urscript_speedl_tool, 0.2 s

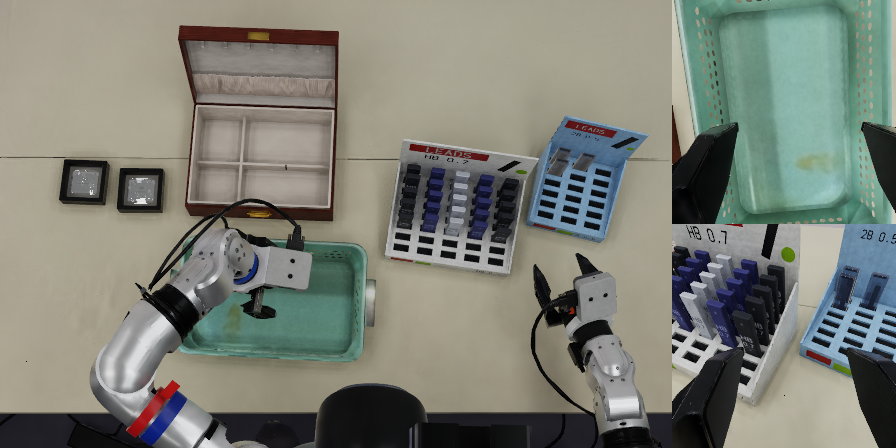R 311 1236 297, -27 32 91, 96 3 27, 59. L -84 1236 267, 36 93 -6, -13 -2 -99, 69. Camera 1367, 0 96 28, 100 0 0

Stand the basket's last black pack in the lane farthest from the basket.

speedl(in_tool([-0.003, 0.000, 0.001, 0.00, -0.01, 0.00]), a=5) # right
rq_move(64) # right
speedl(in_tool([0.000, 0.000, 0.000, 0.00, 0.00, 0.00]), a=5) # left
rq_move(30) # left
